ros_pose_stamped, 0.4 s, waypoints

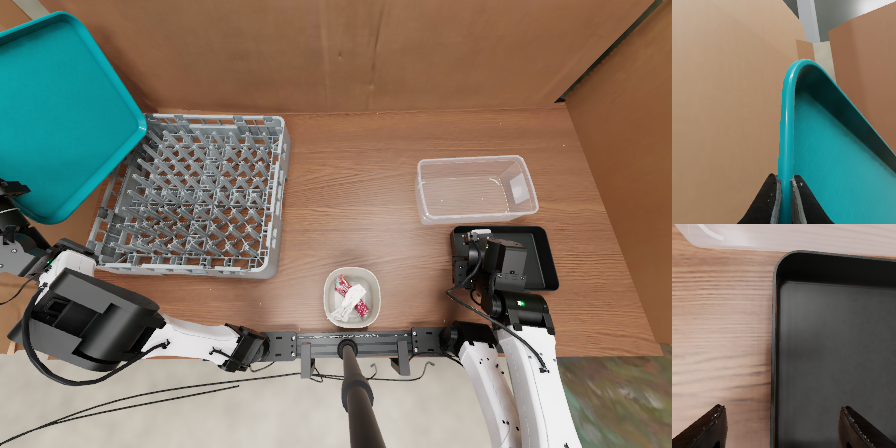R 195 -295 105, 50 -16 -85, -2 -98 17, 53. L 327 661 432, 73 35 58, 50 -86 -11, 7. Camera 70 36 790, 33 0 -95, -2 -100 -1
right_pose: {position: {x: 0.1954, y: -0.2952, z: 0.1049}, orientation: {x: 0.963, y: 0.010, z: 0.257, w: 0.086}}
right_gripper: {position: 0.0531}
left_pose: {position: {x: 0.3273, y: 0.6613, z: 0.4319}, orientation: {x: -0.452, y: -0.070, z: -0.852, w: 0.256}}
left_gripper: {position: 0.0071}

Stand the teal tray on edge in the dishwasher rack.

right_pose: {position: {x: 0.1953, y: -0.2952, z: 0.1050}, orientation: {x: 0.962, y: 0.010, z: 0.257, w: 0.086}}
right_gripper: {position: 0.0523}
left_pose: {position: {x: 0.3258, y: 0.6837, z: 0.4361}, orientation: {x: -0.431, y: -0.076, z: -0.857, w: 0.272}}
left_gripper: {position: 0.0000}
